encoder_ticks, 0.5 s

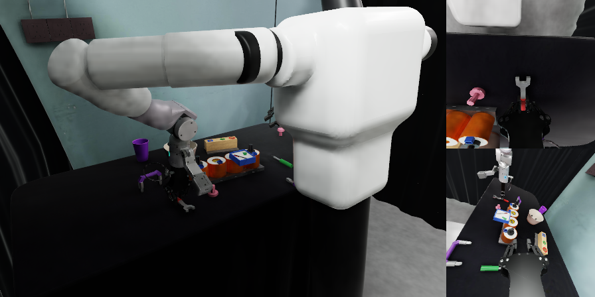R joints 83 67 -112 -83 47 -37 42, 437 -173 173, 17 87 -46, 91 4 42, 29. L joints -93 55 127 -111 41 -12 -51, 339 252 14, 17 3 -98, -13 99 1, 14. Camera -438 532 525, 80 -46 -39, -50 -87 -1
2988,2805,771,1109,2584,1625,2524,29,990,2674,3495,783,2511,1906,1466,14

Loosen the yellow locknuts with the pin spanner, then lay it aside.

2988,2805,771,1109,2584,1625,2524,30,990,2674,3495,784,2516,1902,1471,29
